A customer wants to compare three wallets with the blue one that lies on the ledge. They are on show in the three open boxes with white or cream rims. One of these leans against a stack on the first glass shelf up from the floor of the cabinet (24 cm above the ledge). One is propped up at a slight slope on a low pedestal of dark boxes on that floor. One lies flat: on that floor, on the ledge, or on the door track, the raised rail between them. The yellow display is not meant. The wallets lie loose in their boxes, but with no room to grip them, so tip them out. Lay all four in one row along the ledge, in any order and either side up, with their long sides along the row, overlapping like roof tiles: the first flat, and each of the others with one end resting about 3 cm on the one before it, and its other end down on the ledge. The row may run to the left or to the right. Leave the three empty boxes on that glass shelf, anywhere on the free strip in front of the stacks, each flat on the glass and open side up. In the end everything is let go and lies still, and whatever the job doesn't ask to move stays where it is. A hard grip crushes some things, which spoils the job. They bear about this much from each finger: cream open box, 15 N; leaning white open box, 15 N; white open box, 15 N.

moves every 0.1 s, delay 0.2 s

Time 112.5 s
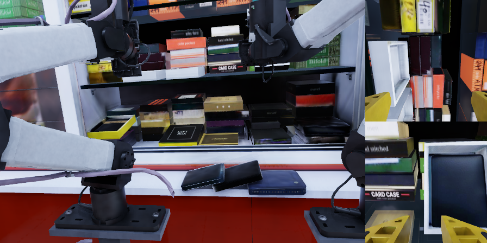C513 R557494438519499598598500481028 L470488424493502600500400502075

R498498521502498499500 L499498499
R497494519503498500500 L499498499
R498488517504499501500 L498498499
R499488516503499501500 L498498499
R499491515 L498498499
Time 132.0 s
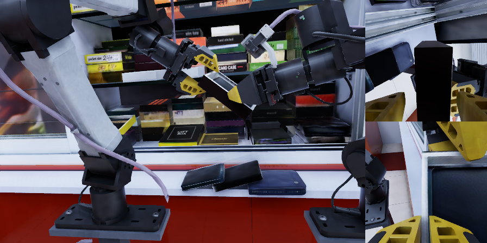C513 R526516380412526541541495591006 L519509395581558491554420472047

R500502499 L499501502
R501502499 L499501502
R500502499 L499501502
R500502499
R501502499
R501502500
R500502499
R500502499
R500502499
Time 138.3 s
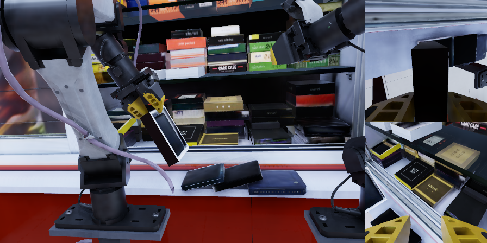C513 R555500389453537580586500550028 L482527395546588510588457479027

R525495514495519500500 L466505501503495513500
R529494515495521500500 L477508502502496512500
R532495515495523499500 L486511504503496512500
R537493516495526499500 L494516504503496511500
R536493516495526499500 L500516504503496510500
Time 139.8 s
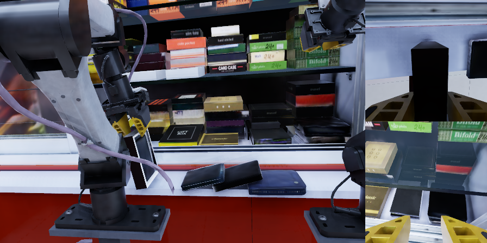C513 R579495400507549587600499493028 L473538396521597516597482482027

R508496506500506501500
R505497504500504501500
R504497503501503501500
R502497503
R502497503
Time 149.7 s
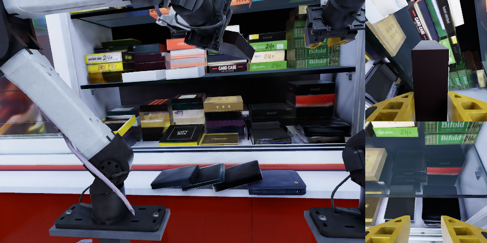C513 R583494402514550586599500484028 L526485403534521592537407508027

L508498526509484475500
L506500525509485476500
L503505524508487478500
L501508523508488480500
L500515520506491485500
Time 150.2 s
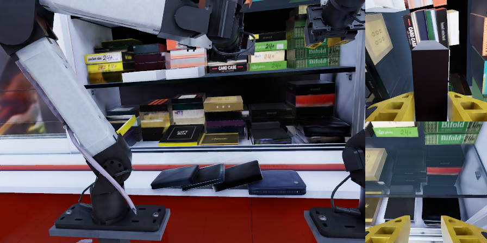C513 R583494402514550586599500484028 L532489414519506598514401504027

L499518516505494489500
L497514511504496491500
L497513507503498493500
L497512505502499495500
L498514505501500497500
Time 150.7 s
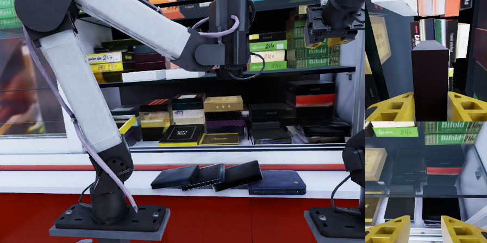C513 R583494402514550586599500484028 L533497421510500600502400500027

L498514504
L499511503
L499511502501500499500
L499511502
L499513502500500500500
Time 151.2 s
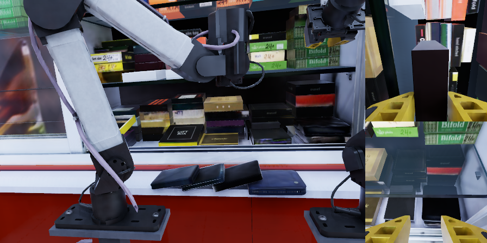C513 R583494402514550586599500484028 L533501423508499600501400499027

L498513502
L499511502500501501500
L498509502
L499507501
L499506500
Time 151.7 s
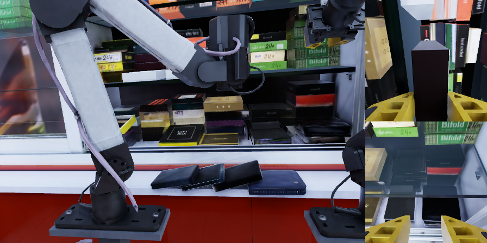C513 R583494402514550586599500484028 L533504424507500600503400500027

L499505500
L499505500
L499505500
L499505500
L499505500
L499504500
L500502500
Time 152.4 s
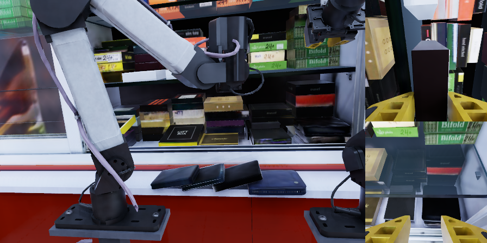C513 R583494402514550586599500484028 L532504424508500600503400500027

hold
hold
hold
L500501500500500500540
L500501500500500500540
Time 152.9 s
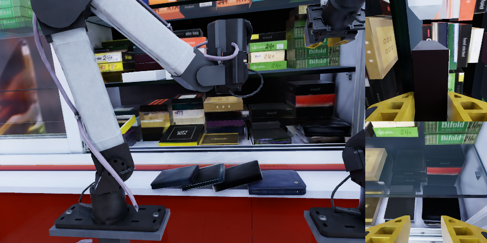C513 R583494402514550586599500484028 L532505424509499600502400499027

L500501500500500500531
L500501500500500501510
L500501500500500501505
hold
hold
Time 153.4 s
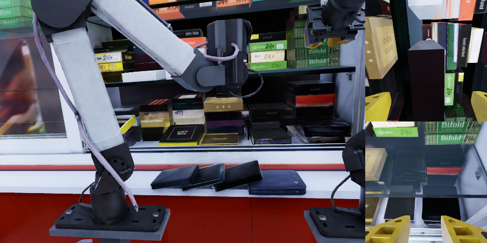C513 R583494402514550586599500484028 L532505424509499600502400499075

hold
L497501496500498501500
L494501492499497501500
L492499483499498502500
L491496476499498503500
L491485475499499502500
L490475480500499502500
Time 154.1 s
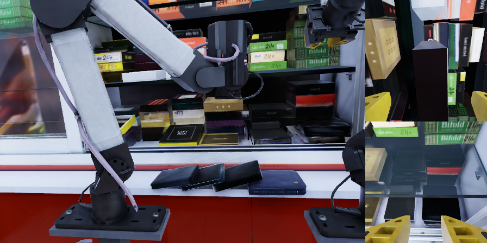C513 R583494402514550586599500484028 L532505420509500600504400499075

L491468487500498499500
L494461492501498497500
L497469495501498497500
L497480496
L497490496
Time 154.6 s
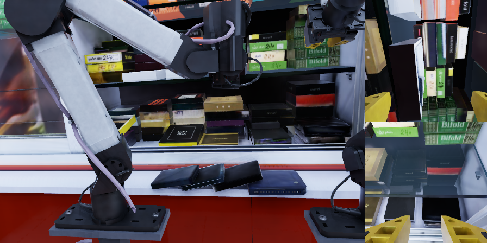C513 R583494402514550586599500484028 L531496416509499600502400499075

L497491496
L497490496
L497490496
L497490496
L497490496
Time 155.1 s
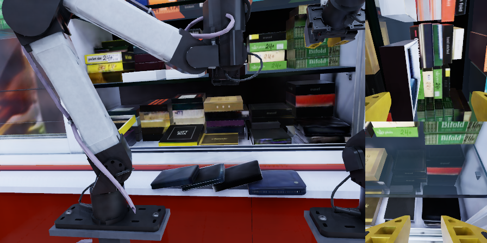C513 R583494402514550586599500484028 L530496416509499600504400499075

L497490496
L498490497
L498492498
L499496499
hold
hold
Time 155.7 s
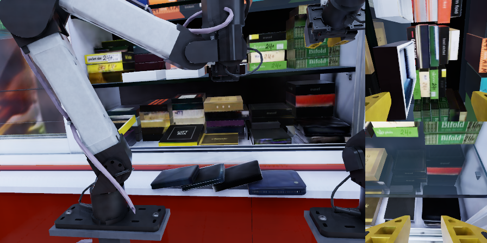C513 R583494402514550586599500484028 L530494415508499600502400498075

hold
L503499503500501499500
L506498506500502499500
L509499513
L511502519
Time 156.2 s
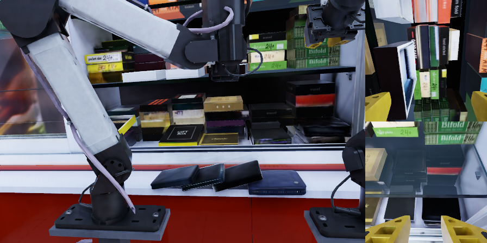C513 R583494402514550586599500484028 L530493415508499600502400499075

L513505525
L515507527499503500500
L514505527500503499500
L513503526500503498500
L510504522500502499500
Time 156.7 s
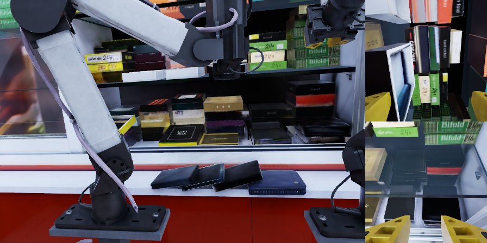C513 R583494402514550586599500484028 L532493423507499600504400499075

L507503518500501499500
L502500505500500499500
L497499494499499499500
L495496484
L493493479
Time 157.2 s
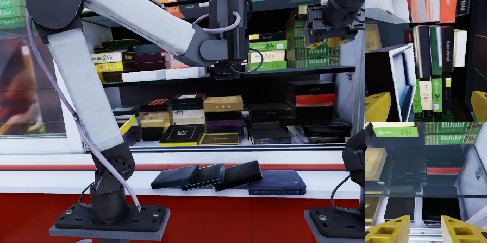C513 R583494402514550586599500484028 L533494428506500600505400499075

L491491479
L491495484
L493499488
L496500491500499499500
L497500492
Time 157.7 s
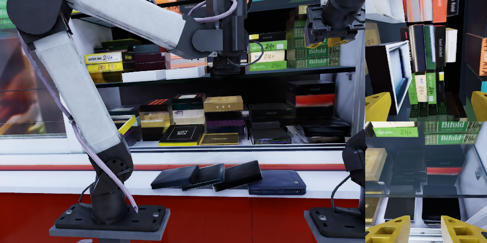C513 R583494402514550586599500484028 L531490420507500600505400499075

L497499492
L497499492500500498500
L497499492500501498500
L498501494
L498503497
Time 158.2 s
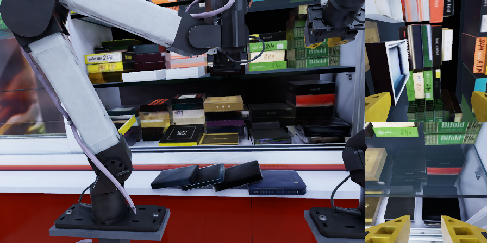C513 R583494402514550586599500484028 L531488416508499600503400499075

L499505499
L499506500
L499506500
L500506500
L500506500
L500506500
L500506500
L500506500
L500506500
L500505500
L500505500
L500503500
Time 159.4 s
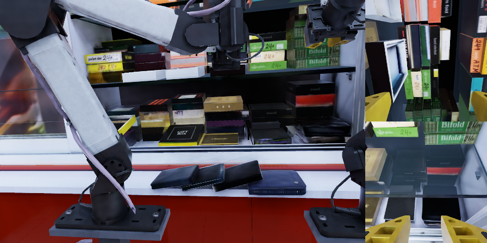C513 R583494402514550586599500484028 L530487415508499600502400499075

L500503500
L500502500
L500502500
L500502500
hold
L500502500
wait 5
